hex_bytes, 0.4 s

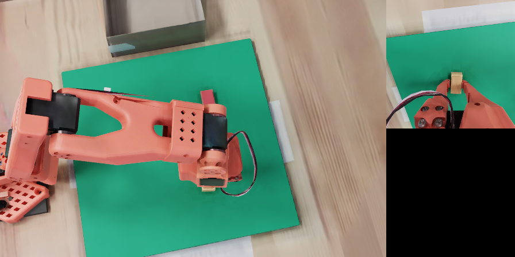R 26 639 160, -1 100 0, -100 -1 -8, 14. Camera 664, 0 95 33, 100 0 0

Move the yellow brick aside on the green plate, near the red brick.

62592679B82480675AFFF
